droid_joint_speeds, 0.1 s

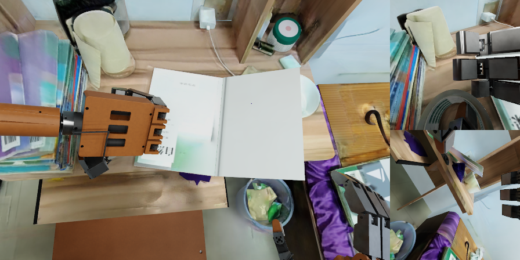R joints 75 -59 -144 -88 -112 110 147, 238 -444 77, 65 27 -71, -31 95 7, 114, tips -129 -32 146, -226 -162 111, -203 -195 108, -176 -221 95. L joints -146 -90 -17 57 -102 -37 -75, 496 -40 45, 57 51 -65, 68 -73 2, 0, tips -138 69 118, -123 93 109, -69 87 97, -48 112 86. Camera 276 -167 601, 33 -11 -94, -8 -99 9

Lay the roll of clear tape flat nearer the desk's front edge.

[0.00, 0.00, 0.00, 0.00, 0.00, 0.00, 0.00, 0.00, 0.000, 0.000, 0.000, 0.000, 0.000, 0.000, 0.000, 0.000, 0.000, 0.000, 0.000, 0.000, 0.01, 0.03, 0.05, 0.06, 0.02, 0.02, -0.06, 1.00, 0.000, 0.000, 0.000, 0.000, 0.000, 0.000, 0.000, 0.000, 0.000, 0.000, 0.000, 0.000]
